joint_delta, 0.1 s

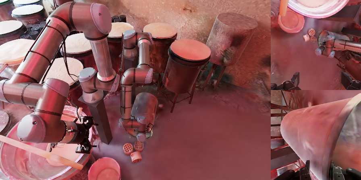R joints -157 11 41 -86 -95 97, -290 105 289, 40 -73 -56, -11 57 -82, 40. L joints 194 -85 100 -79 -73 -100, -301 634 962, -17 -48 -86, 40 -83 39, 88. Camera -598 846 1602, 29 -62 -73, -91 -42 0

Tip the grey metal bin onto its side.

R500531436539501499511
